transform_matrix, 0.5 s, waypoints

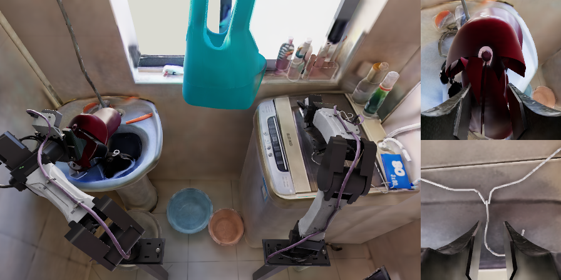R 332 -414 893, -3 -72 -69, -100 3 2, 26. L 271 435 1029, 93 -13 -35, -14 -99 1, 44. Camera -160 24 1664, 57 -1 -82, 1 -100 1
right matrix: -0.012 -0.999 -0.035 0.332 -0.693 0.033 -0.720 -0.414 0.721 0.016 -0.693 0.893; gripper: 0.026
left matrix: 0.344 -0.136 0.929 0.271 -0.035 -0.991 -0.132 0.435 0.938 0.013 -0.346 1.029; gripper: 0.044

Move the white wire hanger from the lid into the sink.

right matrix: -0.024 -1.000 -0.014 0.338 -0.697 0.027 -0.717 -0.411 0.717 -0.008 -0.697 0.872
left matrix: 0.345 -0.136 0.929 0.271 -0.035 -0.991 -0.132 0.435 0.938 0.013 -0.346 1.029; gripper: 0.000
